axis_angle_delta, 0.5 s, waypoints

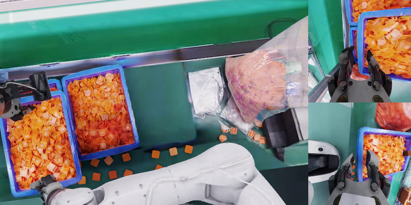R 243 290 154, 25 53 -81, 92 12 36, 35. L 481 311 156, 23 -29 -93, -97 -12 -20, 34. Camera 240 6 1151, 19 -2 -98, -12 -99 0

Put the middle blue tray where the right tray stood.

right position: 0.0 0.0 -0.4; rotation: 0.09 -0.29 0.95 0.2; gripper: 3.1
left position: 0.1 -0.1 -0.3; rotation: 0.29 -0.92 -0.26 0.2; gripper: 3.1
